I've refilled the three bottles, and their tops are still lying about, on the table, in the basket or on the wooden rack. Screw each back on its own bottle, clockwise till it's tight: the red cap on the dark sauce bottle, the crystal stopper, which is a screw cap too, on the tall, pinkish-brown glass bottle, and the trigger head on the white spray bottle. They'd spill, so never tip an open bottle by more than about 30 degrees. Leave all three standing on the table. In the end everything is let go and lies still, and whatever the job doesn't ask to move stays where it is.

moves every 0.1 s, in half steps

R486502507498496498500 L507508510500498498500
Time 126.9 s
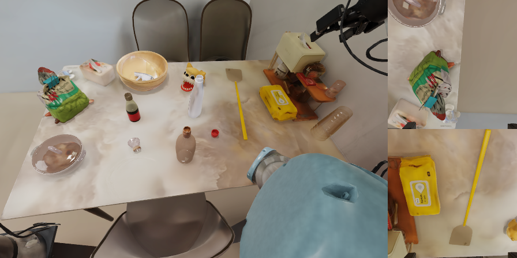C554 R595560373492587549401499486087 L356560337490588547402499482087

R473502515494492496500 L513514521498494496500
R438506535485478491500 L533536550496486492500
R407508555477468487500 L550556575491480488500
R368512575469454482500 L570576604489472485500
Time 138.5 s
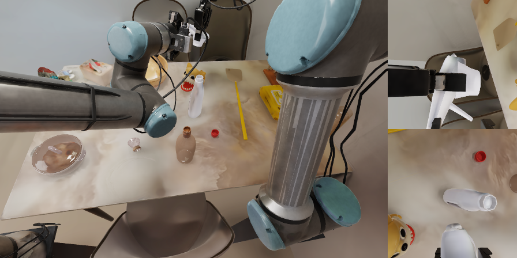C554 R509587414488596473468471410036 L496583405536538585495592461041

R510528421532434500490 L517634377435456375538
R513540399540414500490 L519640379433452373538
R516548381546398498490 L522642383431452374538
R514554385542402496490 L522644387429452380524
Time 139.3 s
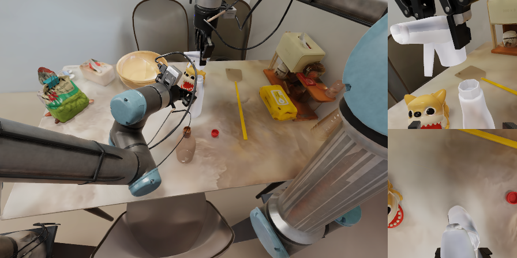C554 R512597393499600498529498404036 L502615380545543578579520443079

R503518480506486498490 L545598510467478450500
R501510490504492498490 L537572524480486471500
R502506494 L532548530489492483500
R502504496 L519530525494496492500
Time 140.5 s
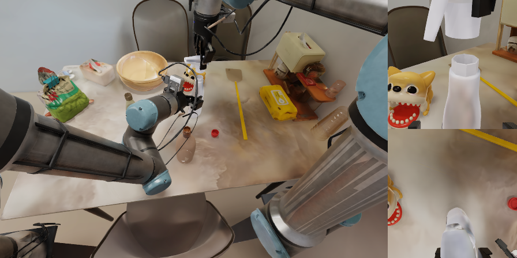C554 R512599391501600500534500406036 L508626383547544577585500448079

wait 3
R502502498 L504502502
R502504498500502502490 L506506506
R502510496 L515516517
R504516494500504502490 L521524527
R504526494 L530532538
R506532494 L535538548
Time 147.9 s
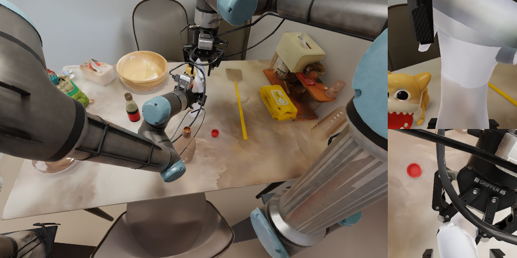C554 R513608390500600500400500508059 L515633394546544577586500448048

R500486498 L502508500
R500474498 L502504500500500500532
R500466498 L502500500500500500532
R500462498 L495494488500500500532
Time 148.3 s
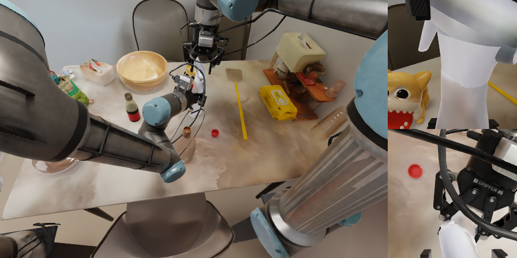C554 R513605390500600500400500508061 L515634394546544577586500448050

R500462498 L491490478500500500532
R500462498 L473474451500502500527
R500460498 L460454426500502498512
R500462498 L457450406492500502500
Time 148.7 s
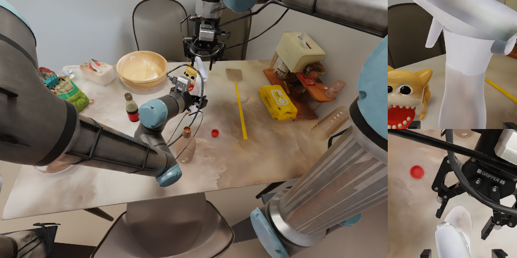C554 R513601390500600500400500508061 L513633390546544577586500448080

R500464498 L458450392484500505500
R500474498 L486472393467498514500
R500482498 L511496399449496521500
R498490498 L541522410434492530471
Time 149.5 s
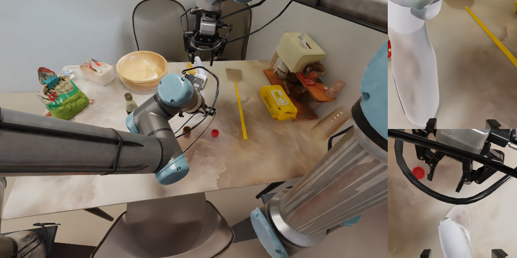C554 R513597390500600500400500508061 L519635368529582549589496454051

L586554427410486545500
L580566432414484545500
L577572436420486542500
L559580447436488536500
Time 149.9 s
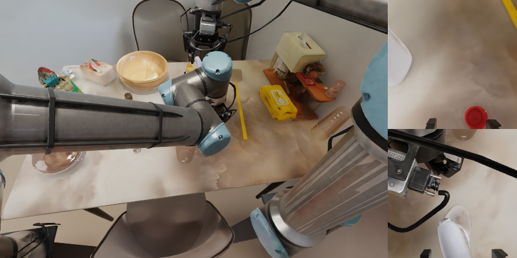C554 R513597390500600500400500508061 L529643360510598517592498460051

L546586459451490527500
L529576474469494518500
L517564485480496509500
L510544491490498505500
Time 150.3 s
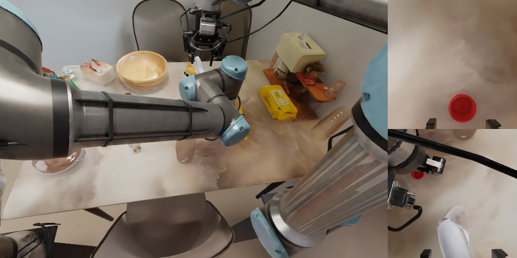C554 R513597390500600500400500508061 L533653356501600502593500463051

L506526496
L504512498
L504504498
hold
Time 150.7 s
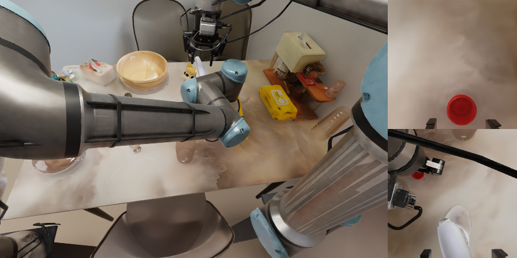C554 R513597390500600500400500508061 L533656356500600500593500464051

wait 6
L500504504
L502510508
L505520514
L505532518
L505538520
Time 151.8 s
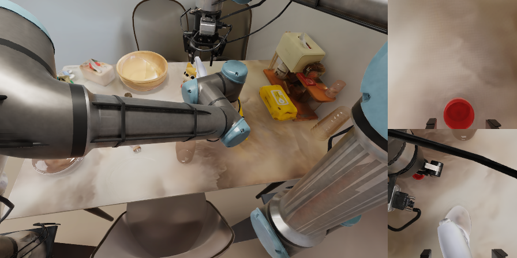C554 R513597390500600500400500508061 L534657356500600500593500464051

L505542520
L503536516
L501530512
L500520508500500500460
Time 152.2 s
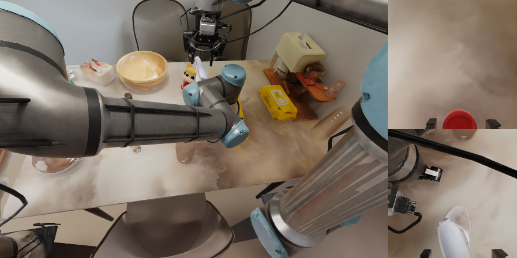C554 R513597390500600500400500508061 L535661358500600500593500464051

L498512504500500500460
L498506502500500500460
L498504502
L498504500500500502463
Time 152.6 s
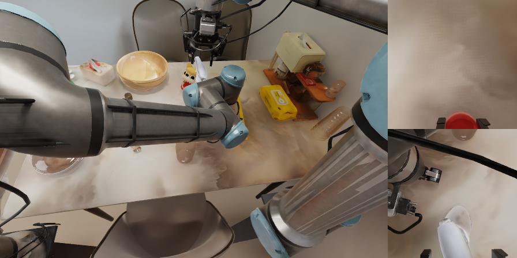C554 R513597390500600500400500508061 L535662359501600500593500464033

L498504500500500502467
L498502500500500502467
L498502500500500502467
hold
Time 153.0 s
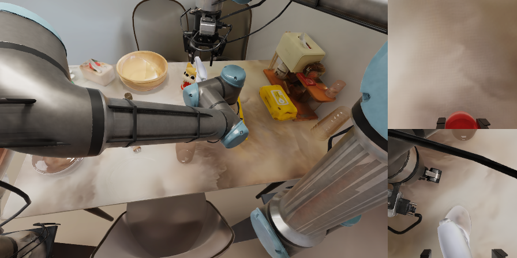C554 R513597390500600500400500508061 L535662359500600500593500464033

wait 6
R500498498496496506500 L498490498
R498494498493492510500 L498476498
R494486492481484527500 L496442500502502496490
R489476489472476542500 L496406500506502492490
R485466485463466560500 L490362505517508479490
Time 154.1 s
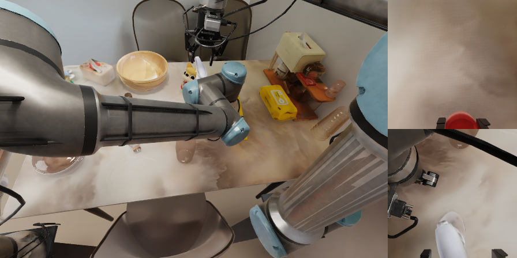C554 R512596389491599493400491503061 L534657359501600501593499463033

R481460483456460574500 L478336507528514466490
R479454481455458587489 L459320514545522451490
R479450481455458593489 L441312519559528439490
R479446483457460598489 L419310524570530432490
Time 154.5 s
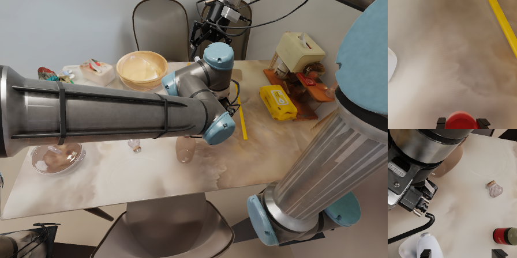C554 R510591387463588470410458490057 L531637361520597516589489455033

R479444485459462602490 L399312529578532428490
R479444485464466606500 L380316533584530427490
R479442487466470608500 L368320533588530427490
R481442487468476610500 L360322534590526429490
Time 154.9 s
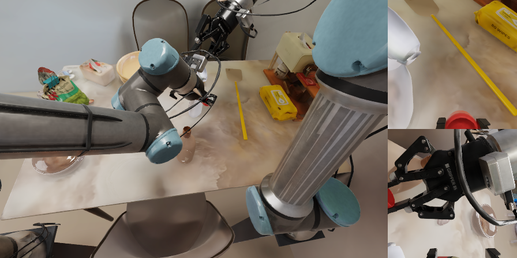C554 R507585384437558448438422488050 L518616365551576541577482439033

R481442489470482612500 L358324534592524431490
R483446491474488606500 L361322530593518433490
R486450493475492599500 L369322527595516435490
R488460497482496579500 L387328520589510441490
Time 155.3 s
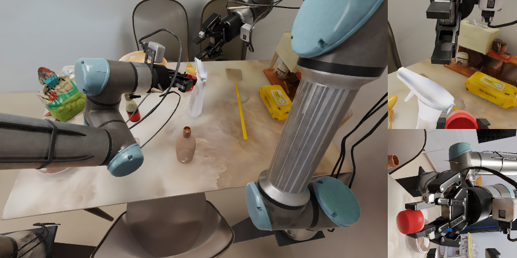C554 R505578382424520438479402495050 L503595370572539558566487426033

R492470498485500559500 L403338515583508447490
R494480500492502538500 L428372510564504458490
R496488500495502522500 L450400505548502469490
R498494502497502512500 L468436502531502480490
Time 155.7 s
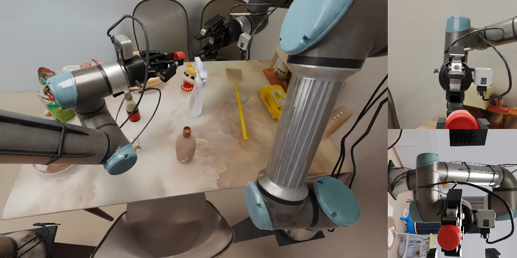C554 R504576382422502438498400499050 L493579371578507563563497422033

L482462499519500489490
L492478500510500493490
L496488500506500498490
L500492500
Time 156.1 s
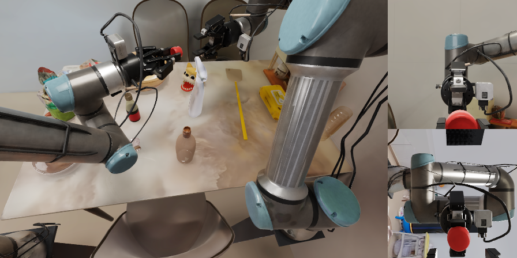C554 R504575382422500438500400500050 L492576372578500563563500422033

L500494500
L500496500
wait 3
R492500492
R485498487
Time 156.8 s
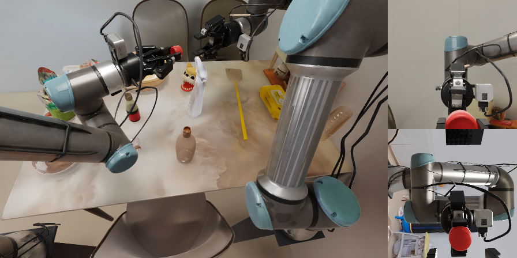C554 R504575382421500438500400500050 L492575372578500563563500422033

R466496470500498500500
R447494455
R435494445
R429494440500496502500
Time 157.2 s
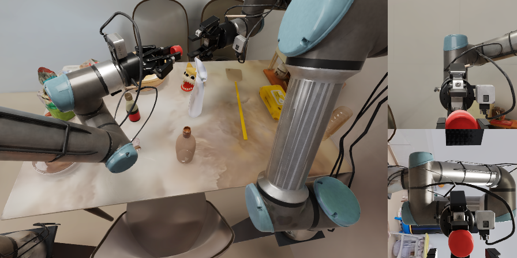C554 R499575378422499438500400501050 L492575372578500563563500422033

R433496444
R441496449
R456498462
R468498472
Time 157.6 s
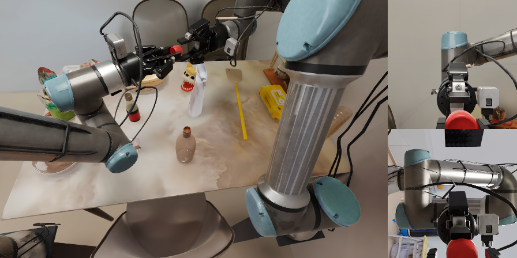C554 R492575372423499437501400501050 L492575372578500563563500422033

R481498483500500500460
R489498489500500500460
R496498492500500500460
R498498494
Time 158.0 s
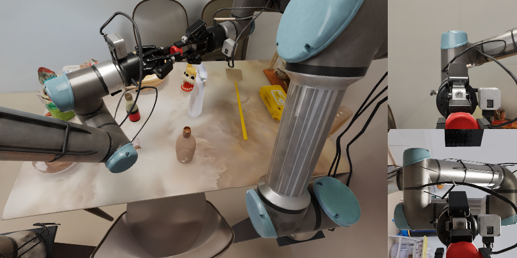C554 R490575371423499437501400501035 L491575372578500563563500422033

R498498496500500500463
R498500496500500500467
R500500496500500500467
R500500496500500500467
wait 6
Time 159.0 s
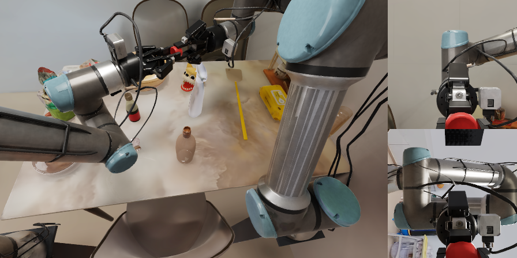C554 R490575371422499437501400501033 L491575371578500563563500422033

hold
L500500500500500500521
L500500500500500500521
L491500490500500500521
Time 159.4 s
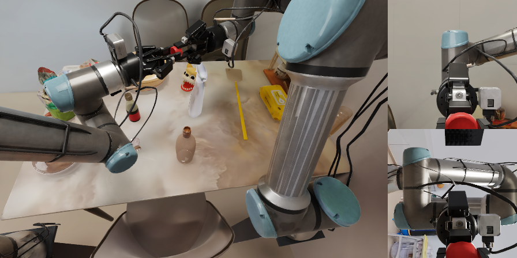C554 R490575371422499437501400501033 L491575371578500563563500422035

L481500483500500500521
R492506498506498496490 L458504468498498500517
R484512501511498489490 L439508453498496500500
R466528504523498479490 L421532448490484503500
